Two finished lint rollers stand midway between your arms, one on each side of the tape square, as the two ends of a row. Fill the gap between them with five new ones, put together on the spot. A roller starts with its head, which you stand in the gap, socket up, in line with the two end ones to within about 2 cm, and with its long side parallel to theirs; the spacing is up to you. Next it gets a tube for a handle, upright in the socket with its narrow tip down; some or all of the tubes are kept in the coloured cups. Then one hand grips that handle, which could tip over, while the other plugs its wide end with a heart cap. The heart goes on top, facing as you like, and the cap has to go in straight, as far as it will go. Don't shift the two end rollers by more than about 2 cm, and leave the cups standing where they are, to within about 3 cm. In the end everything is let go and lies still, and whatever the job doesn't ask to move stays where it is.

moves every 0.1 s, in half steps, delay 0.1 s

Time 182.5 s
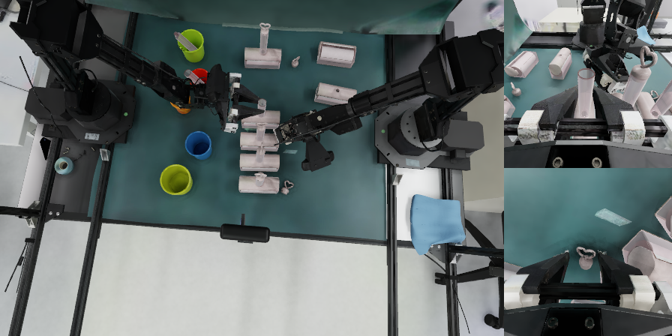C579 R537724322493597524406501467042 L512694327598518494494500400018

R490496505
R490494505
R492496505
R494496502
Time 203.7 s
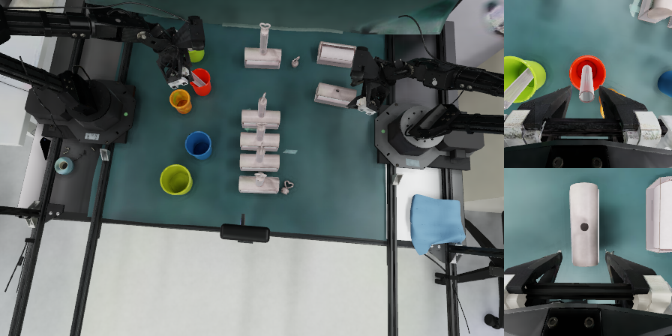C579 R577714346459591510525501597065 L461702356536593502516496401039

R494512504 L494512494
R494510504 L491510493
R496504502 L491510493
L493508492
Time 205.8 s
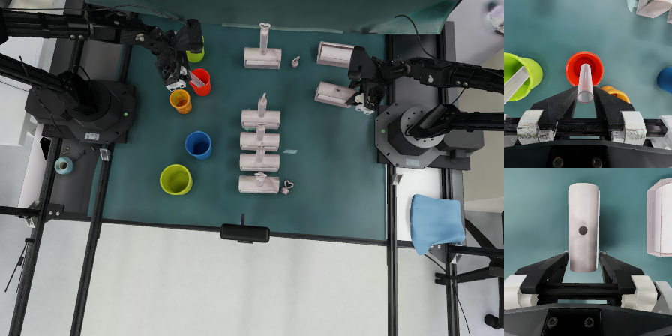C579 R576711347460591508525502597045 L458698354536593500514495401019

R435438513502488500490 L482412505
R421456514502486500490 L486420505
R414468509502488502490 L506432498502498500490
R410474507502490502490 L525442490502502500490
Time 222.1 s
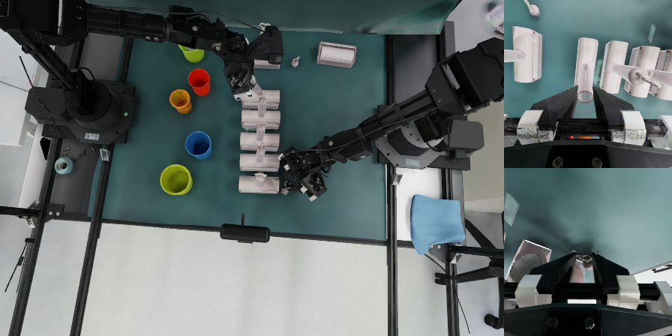C579 R532722279469593479557500418021 L504690344530595501508499400019

R538490499 L524498502496500530490
R534496499 L518500503498500520490
R528502500 L516500503497500516490
R526506500 L514500503499500516490
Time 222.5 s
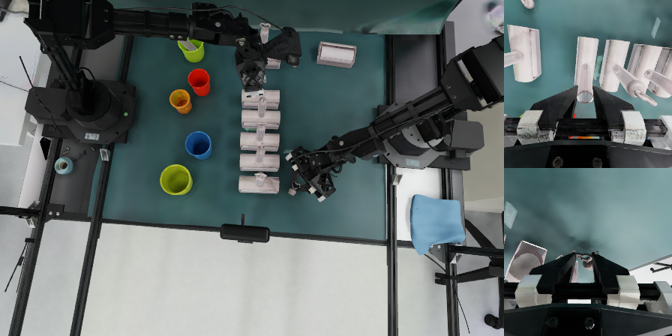C579 R538721278469593479557500418021 L507690344515599500508498400019

R524506500 L516500503499500514490
R522508500 L514502501499500512490
R514506501 L512500501499500508490
R510508501 L514500501499500510490
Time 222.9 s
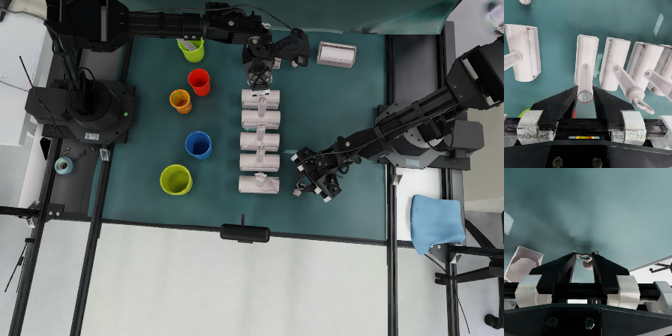C579 R541721278469593479557500418021 L509690344507600499508498400019

R512514501 L518500503499500514490
R512516501 L520500502499500518490
R510514501 L516498501499500510490
R508512501 L510498501
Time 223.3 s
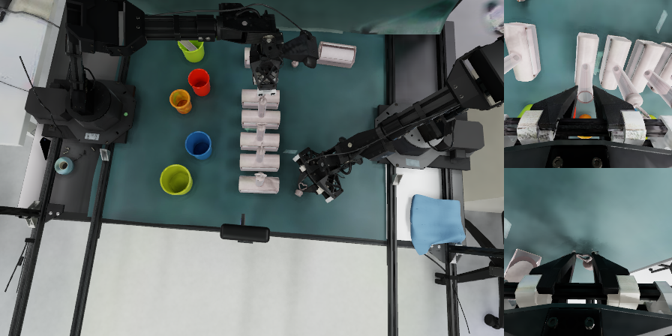C579 R542722278469593479558501418021 L511690344498600498508498400019

R506510504 L508498499
R506510502 L508498501
R504510502 L508500501
R504510504 L506500502
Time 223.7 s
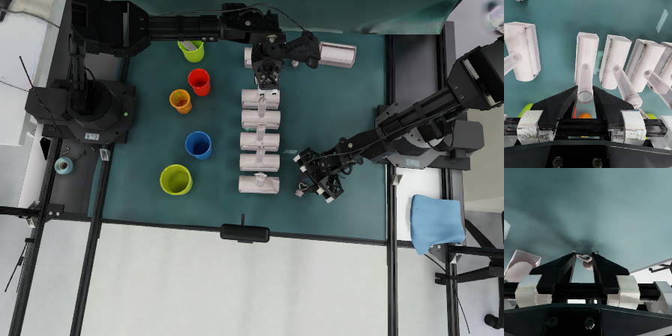C579 R542723278468592479558501418021 L511690344497600498508498400019

R504508502 L506498502
R504506502 L504500500
R500504502
hold
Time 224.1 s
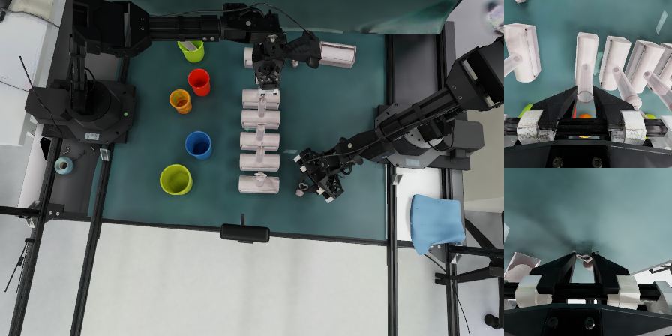C579 R543723278469593479557500418021 L512690344498600498508498400019

hold
hold
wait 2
R500500500500500500523 L500500500500500500518
R500500502500502500523 L500498502500500500518
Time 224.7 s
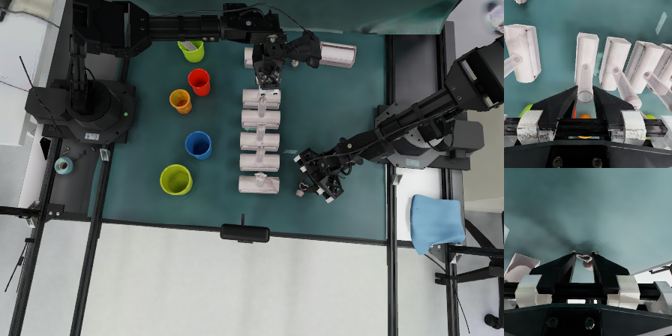C579 R543724278470593479557500418024 L512690344498600498508498400021

R500500500500500500518 L500500500500500500514
L500494500
L500494500
L498494500
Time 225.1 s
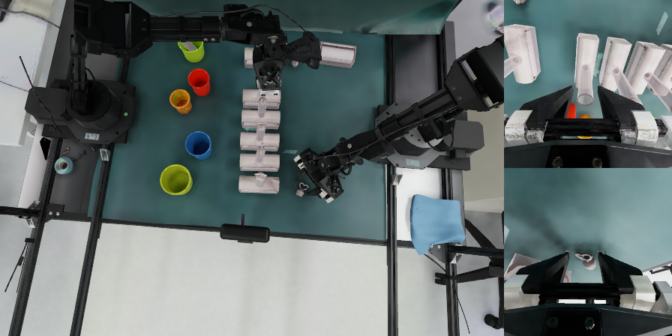C579 R543724278470593479557500418043 L512691344498600498508498400036

L500494500
R498496498502486496500 L500488502503500484500
R496492494506470494500 L498480502504500468500
R491490491507462491500 L496476500505500456500
R485488489509462491500 L494478500504498454500
R483496487510460493500 L492488501504500454500
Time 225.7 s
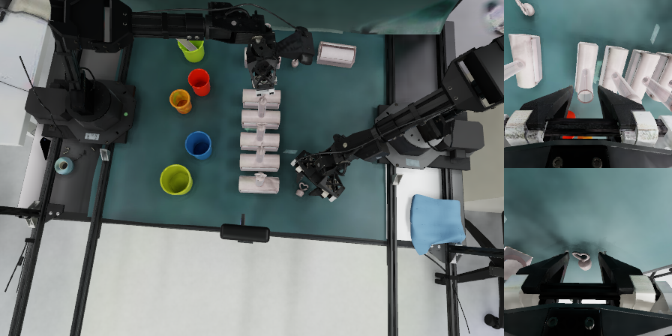C579 R544723277480595478574500432043 L512689344519598500508498400036

R485504487508460493500 L492490501504500454500
R485502491504476498500 L494494500504500454500
R486496495502492500500 L492498501504500454500
R488494497 L494500502504500454500
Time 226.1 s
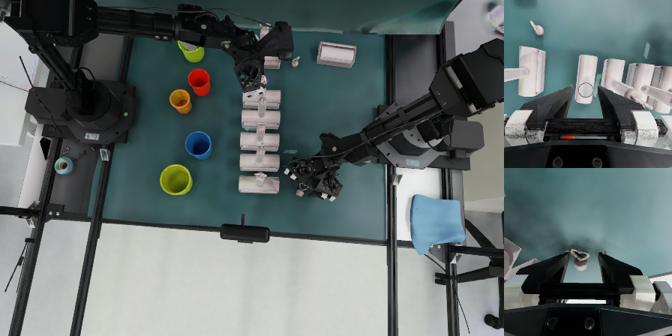C579 R543725275487597479584499446043 L511688344546589502509498400036

R488492499 L494504502504500454500
R490494499 L494506502506500453500
R490494499 L492508503506500453500
R492494499 L496506500504500454500
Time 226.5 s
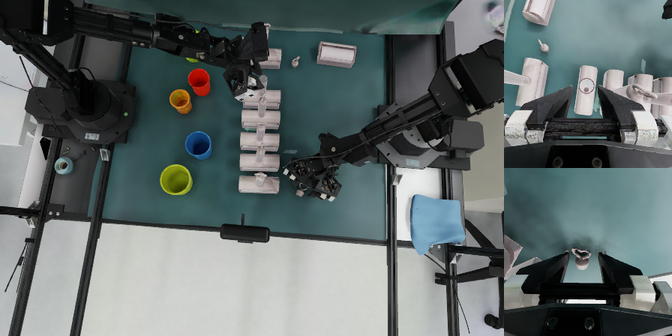C579 R542724275487597479584500446043 L510689345569572505509499400036

R494496500 L498512498504500454500
L500512502505498456500
L500514500505500456500
L502518500505502456500
